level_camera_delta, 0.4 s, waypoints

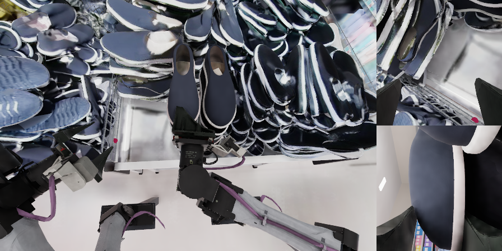R -7 385 179, 8 -2 100, 2 100 2, 41. L -223 405 116, 65 30 70, 41 63 -66, 80. Camera 764, 2 94 35, 100 -3 0

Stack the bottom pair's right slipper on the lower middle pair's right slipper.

R500501500500501501490 L499501501500500501501
